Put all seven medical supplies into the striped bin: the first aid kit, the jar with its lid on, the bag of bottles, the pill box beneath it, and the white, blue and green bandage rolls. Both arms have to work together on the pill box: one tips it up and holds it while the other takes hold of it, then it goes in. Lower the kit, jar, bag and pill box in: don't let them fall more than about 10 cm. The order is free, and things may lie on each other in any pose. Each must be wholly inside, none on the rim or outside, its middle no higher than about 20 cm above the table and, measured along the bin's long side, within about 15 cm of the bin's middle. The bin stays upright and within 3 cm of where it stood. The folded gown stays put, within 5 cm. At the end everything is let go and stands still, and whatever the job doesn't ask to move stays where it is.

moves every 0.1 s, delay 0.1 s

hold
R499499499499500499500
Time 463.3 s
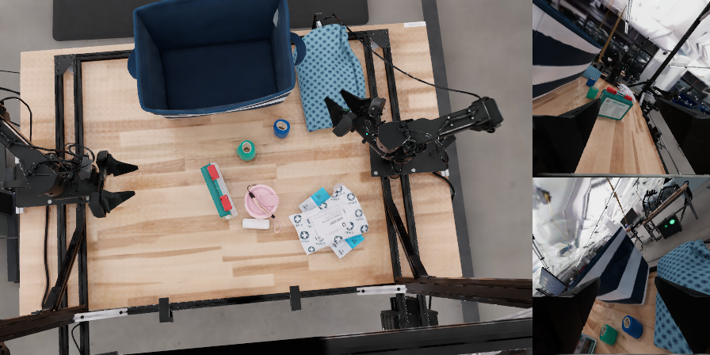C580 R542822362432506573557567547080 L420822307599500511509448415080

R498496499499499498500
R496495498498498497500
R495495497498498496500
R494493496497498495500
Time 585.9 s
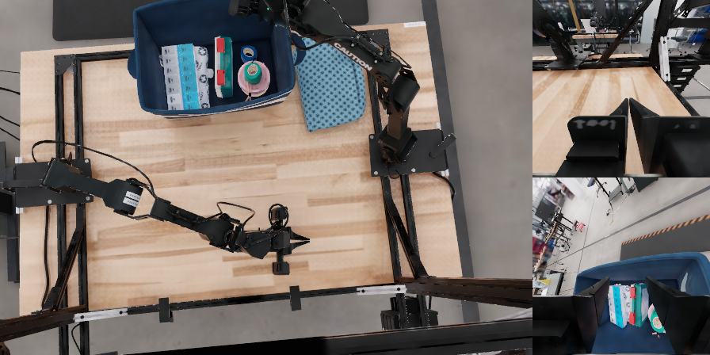C580 R492788410446563556581558512052 L529858271593536503502502400000

R573454504505511508500
R556468498504509506500
R534482497502506503500
R513494498
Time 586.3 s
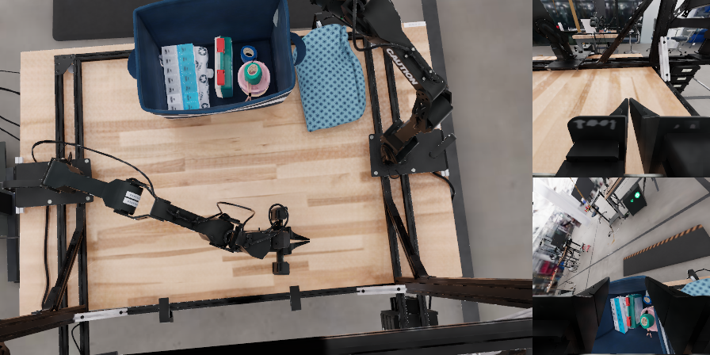C580 R518770412449554567576565505052 L529858271593536503502502400000

R502500500
R500500500
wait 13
L495497501499499500540
L490493500499500500540
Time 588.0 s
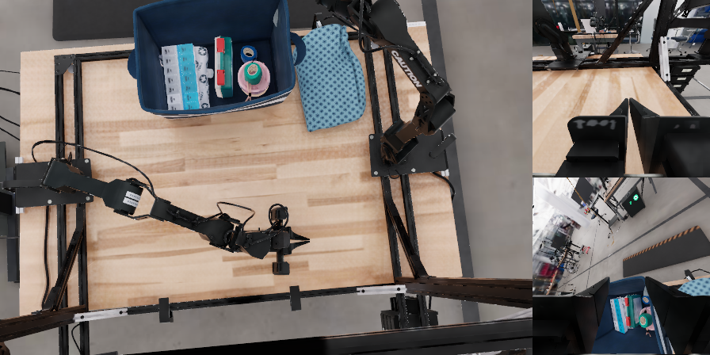C580 R520769412450554568575565504052 L529858271593536503502502400004

L487491500500500500540
L488490501500500500540
L488492501500500500538
L489491502500500500525
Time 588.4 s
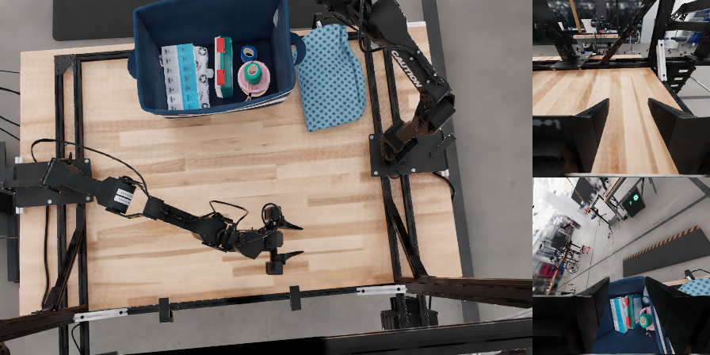C580 R520769412450554568575565504052 L524855272593536503503502400062

L493495501500500500509
L498498500
hold
hold
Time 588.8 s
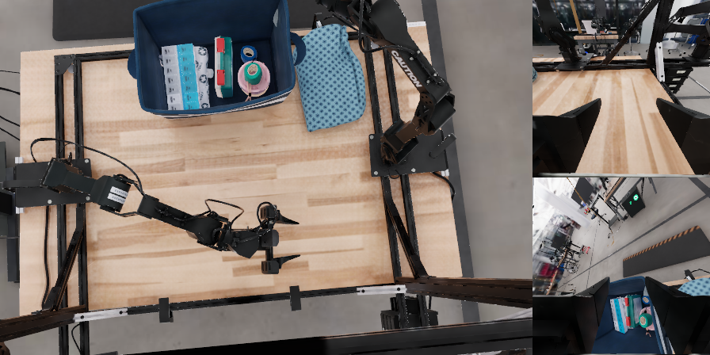C580 R520769412450554568575565504052 L522853272593536503502502400079

hold
hold
hold
hold
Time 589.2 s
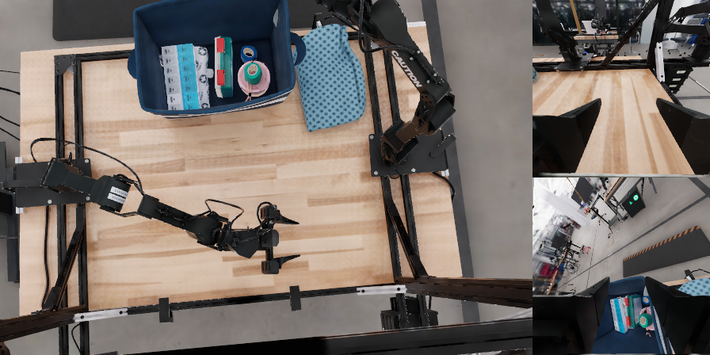C580 R520769412450554568575566504052 L522853272593536503502502400079

hold
hold
hold
hold
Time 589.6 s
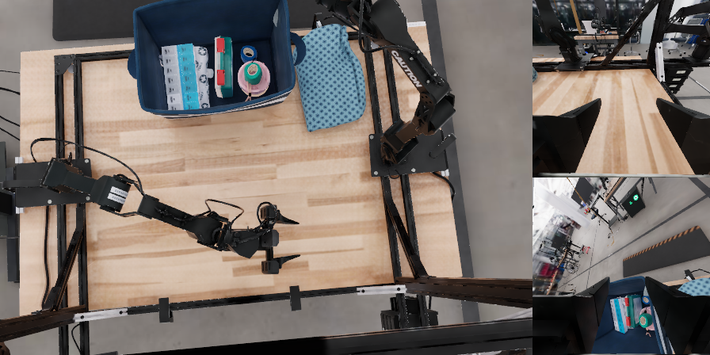C580 R520769412450554568575566504052 L522853272593536503503502400079

hold
hold
hold
hold
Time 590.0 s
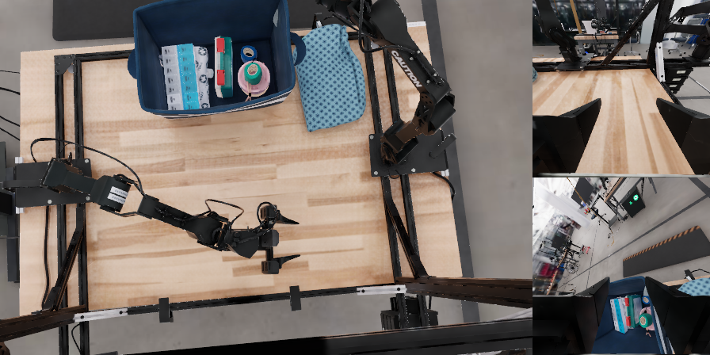C580 R520769412450554568575566504052 L522853272593536503503502400079

done
